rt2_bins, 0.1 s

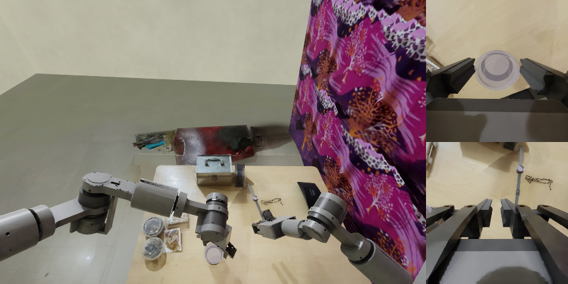R 461 -179 112, 45 17 -88, 35 -94 -1, 15. L 388 -11 58, 0 0 -100, -49 -87 0, 73. Base. Camera 104 -1 887, 73 0 -68, 1 -100 0

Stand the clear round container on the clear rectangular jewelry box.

0 128 128 128 128 128 128 212 127 127 135 121 120 129 0 128 128 128
